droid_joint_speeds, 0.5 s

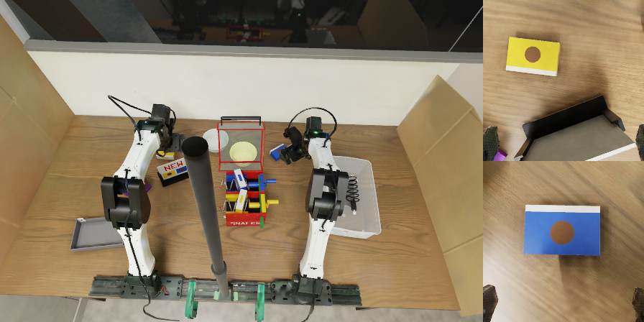R joints -4 130 108 -44 -19 -38, 536 -241 79, 39 30 -87, 60 -80 -1, 92. L joints -2 115 105 -55 -3 -6, 484 248 157, 40 6 -91, 10 -100 -2, 92. Camera -112 -36 1008, 54 0 -84, 3 -100 2

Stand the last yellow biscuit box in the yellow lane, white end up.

[0.00, 0.00, 0.00, 0.00, 0.00, 0.00, 0.00, 0.24, 0.36, -0.01, 0.34, 0.15, 0.32, 0.01]
